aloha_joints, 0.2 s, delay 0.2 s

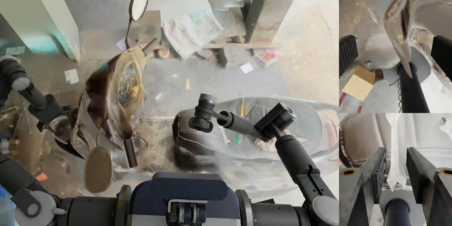R joints -28 97 34 -102 37 133 89, 401 -86 525, 35 -10 -93, -27 -96 1, 22. L joints 3 35 -34 -101 85 -121 93, 345 482 625, 0 0 -100, 65 -76 0, 74. Camera -47 34 1623, 42 2 -91, 4 -100 0
[0.045, 0.610, -0.593, -1.755, 1.489, -2.115, 1.621, 1.00, -0.489, 1.691, 0.595, -1.787, 0.637, 2.313, 1.549, 0.30]

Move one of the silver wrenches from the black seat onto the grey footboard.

[0.045, 0.610, -0.593, -1.755, 1.489, -2.115, 1.621, 1.00, -0.414, 1.779, 0.593, -1.769, 0.717, 2.310, 1.513, 0.23]
